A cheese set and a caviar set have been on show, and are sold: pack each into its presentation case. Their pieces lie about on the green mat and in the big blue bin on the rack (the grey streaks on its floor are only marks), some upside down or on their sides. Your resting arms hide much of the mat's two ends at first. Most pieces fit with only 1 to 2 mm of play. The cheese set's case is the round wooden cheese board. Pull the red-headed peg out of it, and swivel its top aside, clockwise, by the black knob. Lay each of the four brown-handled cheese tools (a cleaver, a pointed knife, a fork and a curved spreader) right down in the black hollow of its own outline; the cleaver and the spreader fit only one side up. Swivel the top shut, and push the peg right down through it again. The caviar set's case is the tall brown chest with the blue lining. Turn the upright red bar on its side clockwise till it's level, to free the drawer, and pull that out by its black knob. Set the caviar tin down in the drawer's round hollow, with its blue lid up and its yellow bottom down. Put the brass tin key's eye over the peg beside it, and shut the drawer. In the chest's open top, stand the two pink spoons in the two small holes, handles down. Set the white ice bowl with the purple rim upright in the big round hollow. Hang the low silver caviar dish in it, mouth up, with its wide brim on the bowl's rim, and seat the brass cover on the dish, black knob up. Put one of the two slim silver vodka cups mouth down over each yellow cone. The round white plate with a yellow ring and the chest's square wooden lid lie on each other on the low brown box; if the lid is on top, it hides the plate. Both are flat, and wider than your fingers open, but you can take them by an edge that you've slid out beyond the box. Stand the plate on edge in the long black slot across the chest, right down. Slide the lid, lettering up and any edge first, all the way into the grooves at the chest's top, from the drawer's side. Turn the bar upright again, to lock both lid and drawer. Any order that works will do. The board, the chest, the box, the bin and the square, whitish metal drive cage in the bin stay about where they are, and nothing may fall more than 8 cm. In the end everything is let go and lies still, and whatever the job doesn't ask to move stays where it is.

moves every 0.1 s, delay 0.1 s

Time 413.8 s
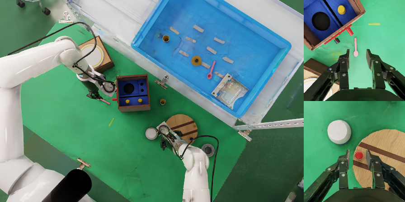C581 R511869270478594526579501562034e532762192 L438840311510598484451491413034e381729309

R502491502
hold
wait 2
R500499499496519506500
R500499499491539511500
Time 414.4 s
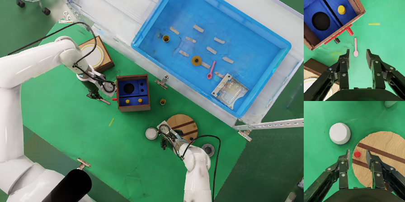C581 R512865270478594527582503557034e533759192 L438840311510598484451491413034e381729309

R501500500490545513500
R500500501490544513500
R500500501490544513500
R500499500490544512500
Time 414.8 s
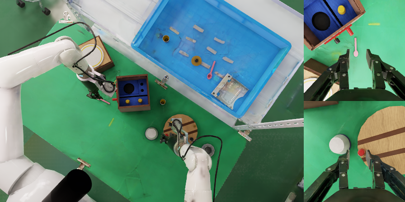C581 R513865270478594527597525493034e533759192 L438840311510598484451491413034e381729309

R499499500490543512500 Le501493498
R499499501490543513500 Le501492498
R500500501490544513500
R499500501490544513500e500505498
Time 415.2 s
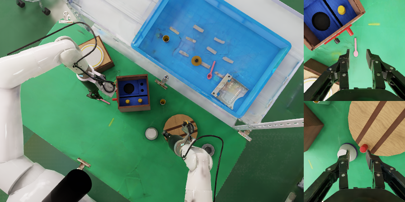C581 R513865269478594527564535431034e533758192 L438840311510598484451491413034e381727309

R497485498495530513507e502502488
R495473493500516514507
R498471492502512513511 L505500486498503499525
R499475494502510510507 L512499472495505498525
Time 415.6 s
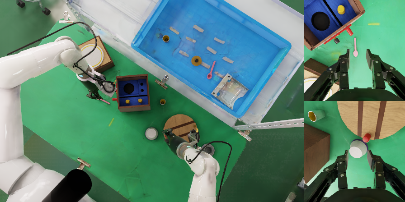C581 R511858267471591531526538411041e534758188 L438841310510598484450491414037e381728309

R498477495502508509505 L515499464493506498518
R499484497502505506500 L509500476496504499500
R500484497502506507507 L509500476496504499520
R498480496502507509507 L512500470495505499520
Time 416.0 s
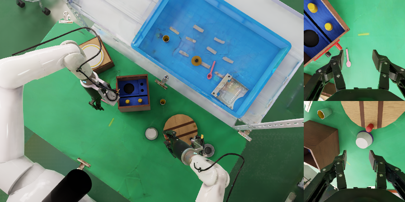C581 R509850266464586536512543410048e535757181 L443840299511597476444486418061e384728309

R497478494502508510505 L515500464494506499514e514500498
R498486495501505507500 L510500476496504499500
R499486495501505507507 L512503479497504498500
R497480496502506509507 L516506475497505497500
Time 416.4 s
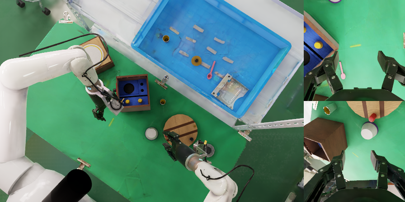C581 R508843264458580542499546411054e535757176 L448840288511595469439482423078e388729308

R497477495503507510505e500494481 L521507468496505497500
R498485496502505507500e500494485 L515505479497503498500
R501483498503506507508 L518509485498502497500
R499478498503506509508 L524515486499501496500
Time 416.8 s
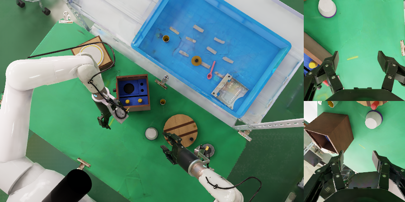C581 R506835263452574548487547413060e535755170 L454843278512593465434481428078e392732308

R498477494503507510505 L529518484499502495500
R498485496502504507500 L519512489499502496500
R498486495502504507508 L520514495500499496500
R497480496504505509508 L526519497501498495500
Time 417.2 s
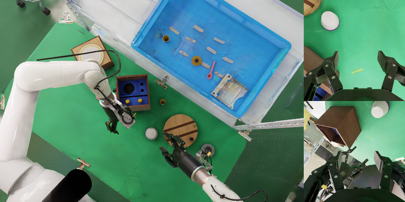C581 R506827261447566554475548416067e535756165 L463849274517592464432484429078e396737308

R497476494504506511505 L529523495501498495500
R499485495502504508500 L519515497501498496500e504517501
R498485495503503507507 L519516498501498496500e502518501
R497480495504504509507e498497488 L525519499501497495500
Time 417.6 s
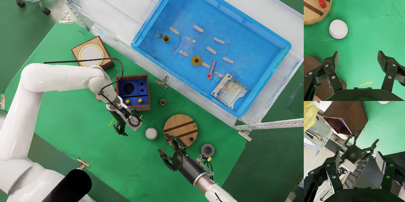C581 R504819260443556560464549420074e534756160 L473856272524591465433490427078e398744308

R497478494504505510506e497496487 L527522498501497495500
R500483497503504507500 L520515498501498496500
R500486497503502506508 L515514499501497497500
R498488497503502506507 L515513499501497497500
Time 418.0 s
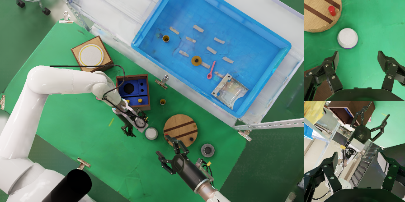C581 R503811258440546566454548425081e533756156 L482863272531589468435495424078e400750308

R498488498503502506505 L512513498501498498500
R499491497502502505500 L511510499501499498500
R499493498501501504500 L509508499501499498500e500512499
R499494498501501503500 L506507500e499511499
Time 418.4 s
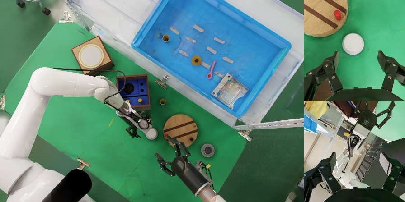C581 R502807258439539569449547428087e532757154 L488867271535589470437498422078e402753307

R499495499 L505505499500499499500
R499496499501501502500 L505505500
R500495499502501502500 L507505500501499498500
R500495499502501502500 L507505500
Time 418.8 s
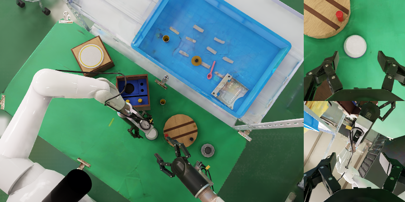C581 R502804257438536570447546429087e532757153 L490869271537588471438499421078e402756307

R500497499e501495500 L502504500
Re501495501 L500502501
R502498501 L500502501
R501499501
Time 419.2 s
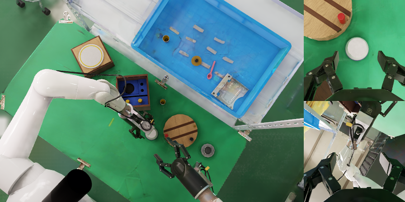C581 R501804257438534571446546430087e532756152 L491870271538588471439501421078e402757307

hold
hold
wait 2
L504510497
L508521493
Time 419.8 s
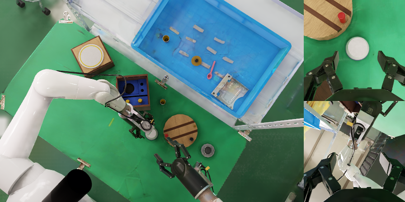C581 R502804257438534571446546430087e532756152 L492871271538588471439501421078e403758306

L509523491
L509519493
L506511497
L501504499500500500462e499508499
